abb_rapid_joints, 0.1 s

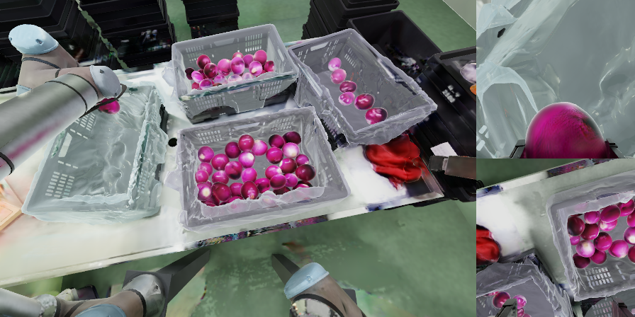R joints 45 -126 111 -93 -70 -41, 374 -365 558, 47 3 -88, 1 100 4, 88. L joints 98 -59 85 -125 -81 -38, 687 578 273, 16 19 -97, -74 67 1, 74. Camera 256 -14 835, 36 5 -93, 7 -100 -3
T_ROB_R: MoveAbsJ [44.6,-126.0,110.8,-93.4,-69.6,-40.5], vmax, fine, tool0;
T_ROB_R: g_MoveTo 87.6;
T_ROB_L: MoveAbsJ [97.8,-59.5,84.6,-125.4,-80.7,-38.4], vmax, fine, tool0;
T_ROB_L: g_MoveTo 73.6;

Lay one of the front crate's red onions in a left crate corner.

T_ROB_L: MoveAbsJ [105.3,-48.3,76.5,-129.2,-82.2,-32.9], vmax, fine, tool0;
T_ROB_L: g_MoveTo 33.3;
